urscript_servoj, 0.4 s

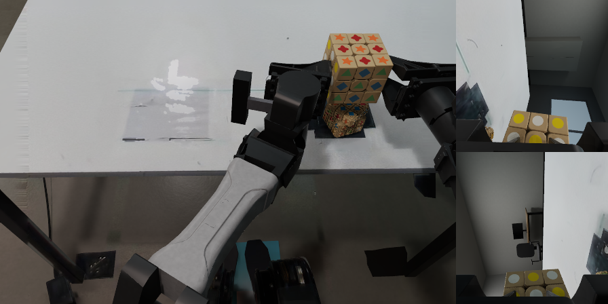R joints -6 118 91 20 -11 91, 623 -236 162, 99 10 -12, -12 3 -99, 38. L joints -32 143 133 2 -17 -91, 622 -130 157, 96 -25 -13, 12 -5 99, 37. Camera 110 48 629, 59 0 -81, -2 -100 -1
servoj([-0.0979, 2.0609, 1.5847, 0.3537, -0.2006, 1.5868]) # right
rq_move(123) # right
servoj([-0.5626, 2.4938, 2.3159, 0.0384, -0.3024, -1.5959]) # left
rq_move(127) # left

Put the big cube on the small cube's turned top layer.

servoj([-0.1228, 2.0577, 1.5534, 0.3975, -0.3081, 1.5644]) # right
rq_move(122) # right
servoj([-0.5780, 2.5596, 2.3914, 0.0457, -0.3033, -1.6155]) # left
rq_move(123) # left
